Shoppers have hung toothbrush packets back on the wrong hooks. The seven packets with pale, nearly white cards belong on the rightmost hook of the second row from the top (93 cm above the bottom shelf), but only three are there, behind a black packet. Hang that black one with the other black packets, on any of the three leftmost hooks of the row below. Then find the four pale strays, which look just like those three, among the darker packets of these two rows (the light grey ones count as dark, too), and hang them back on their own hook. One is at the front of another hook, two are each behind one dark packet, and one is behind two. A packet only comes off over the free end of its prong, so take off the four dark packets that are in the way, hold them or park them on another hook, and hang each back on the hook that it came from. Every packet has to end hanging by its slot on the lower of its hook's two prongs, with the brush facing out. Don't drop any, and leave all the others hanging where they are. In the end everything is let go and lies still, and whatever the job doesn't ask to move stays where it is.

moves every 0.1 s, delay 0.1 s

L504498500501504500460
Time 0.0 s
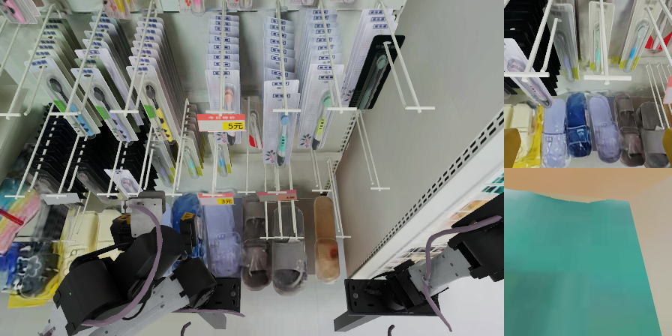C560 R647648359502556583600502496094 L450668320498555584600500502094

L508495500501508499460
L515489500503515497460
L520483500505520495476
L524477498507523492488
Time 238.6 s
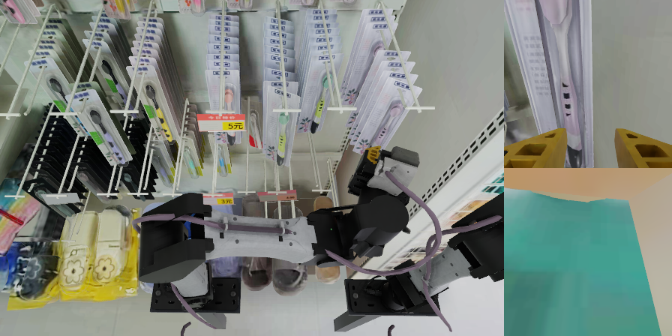C560 R647648359502556583600502496094 L560642338537500593593503463031

L468495468499504498500
L467492474499505497500
L464493480499506496500
L462499485499507499500
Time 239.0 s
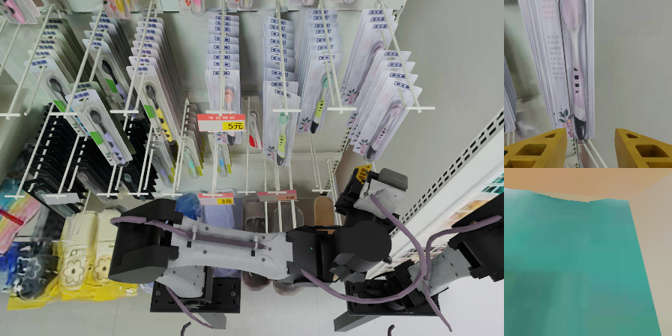C560 R647648359502556583600502496094 L551640329543501590590503457031

L458501487499509500500
L471498489499507498500
L472499492499510498500
L471504493499514500500
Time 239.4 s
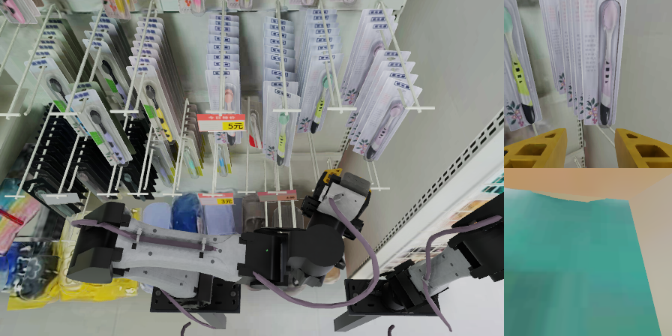C560 R647648359502556583600502496094 L538639327548501588588503452031

L465504494499516500500
L464499499499516497500
L466502504500515497500
L469505504500514498500
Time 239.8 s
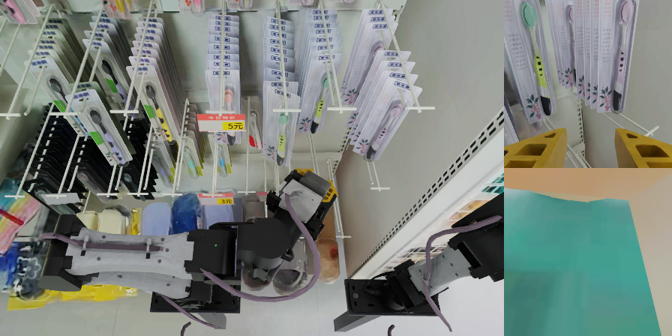C560 R647648359502556583600502496094 L520640329559501580580501441031

L472506506500510499500
L473505509501506500500
L478506509501503500500
L489506511501501501500
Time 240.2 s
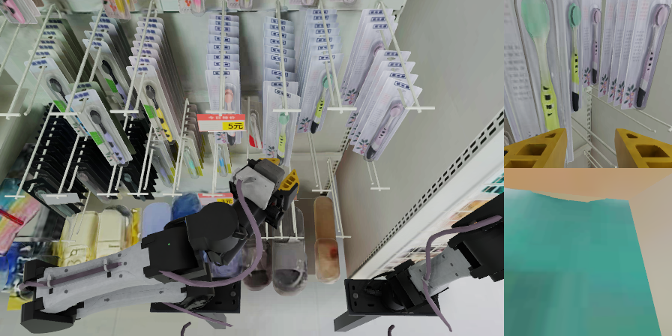C560 R647648359502556583600502496094 L509639333559499580580499441031

L499507514500500502500
L504507519500497503500
L507507521500496502500
L508507519500496502500
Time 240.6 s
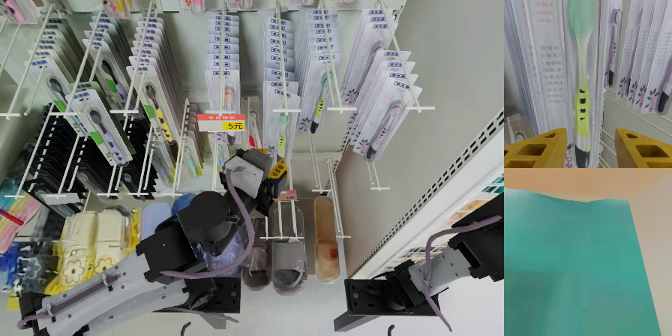C560 R647648359502556583600502496094 L507640340555499584584499445031

L508507516500497503500
L508506513500498502500
L507504511500498502500
L505503507
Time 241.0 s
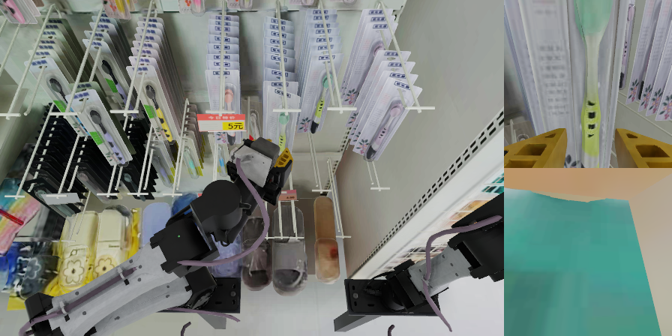C560 R647648359502556583600502496094 L509641345551500586586500449031

L504502506
L503499507501499500500
L504499508501498500500
L505500508
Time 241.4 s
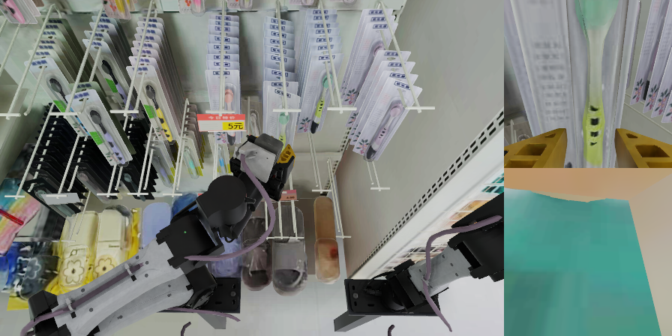C560 R647648359502556583600502496094 L510642347550501587587500450031

L504499506
L502498504
L501497502
L500496500
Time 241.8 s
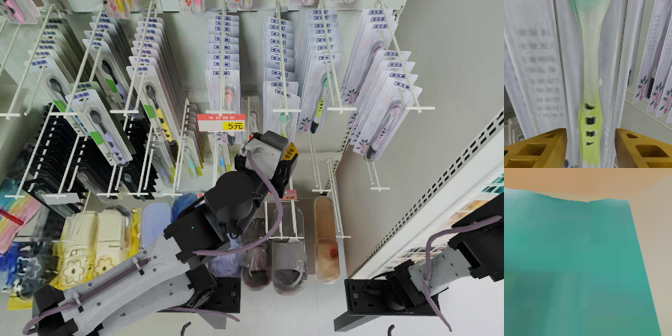C560 R647648359502556583600502496094 L511643349549503587587501451031

L501496500
L501496500
L501497500
hold
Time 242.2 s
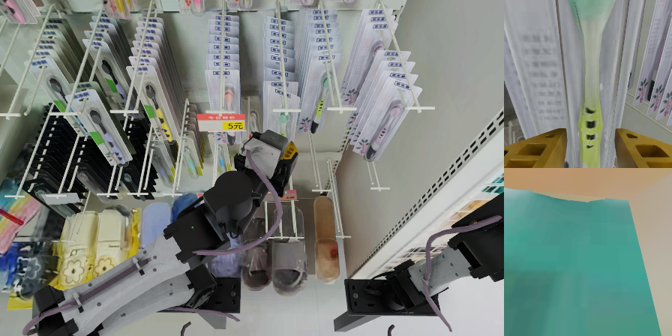C560 R647648359502556583600502496094 L511643349549502587587501451031

hold
hold
L500499500500500500469
L500499500500500499469
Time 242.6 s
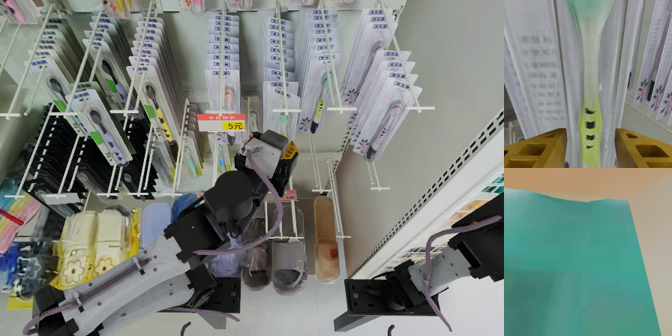C560 R647648359502556583600502496094 L511643349549502587587501451018

L500499500500500499483
L500499500500500500483
L500499500500500500483
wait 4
L497499499500496500490
L493498498500493499490
L486498498500486499490
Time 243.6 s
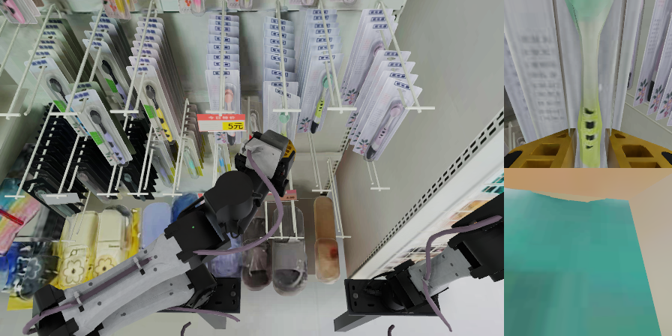C560 R647648359502556583600502496094 L511643348548501587587501452017

L480498498500480499490
L480498492500476499490
L481498487500473499490
L491497482501481499490
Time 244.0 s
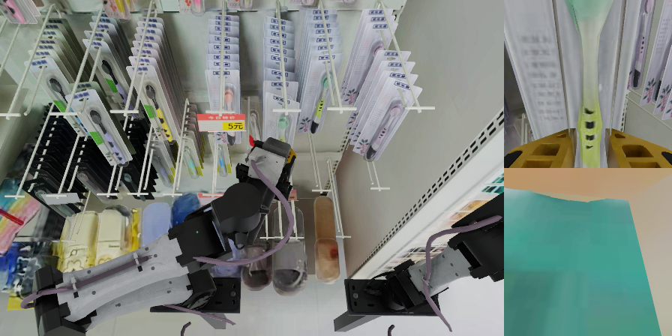C560 R647648359502556583600502496094 L511642343535500594594501465017

L499496479501489499490
L495498478500496500490
L487497477501500500490
L486495475501503498490
